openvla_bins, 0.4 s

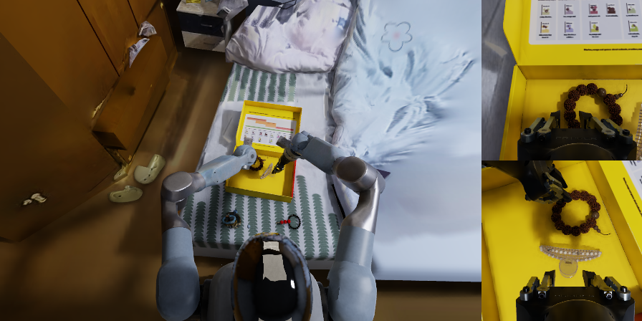R 176 48 1354, -29 42 86, 48 -72 51, 42. L 41 3 1415, 8 9 99, 98 18 -9, 29. Camera 1267, -2 -50 -87

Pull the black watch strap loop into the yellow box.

116 133 77 140 150 169 43 113 131 61 106 152 118 56
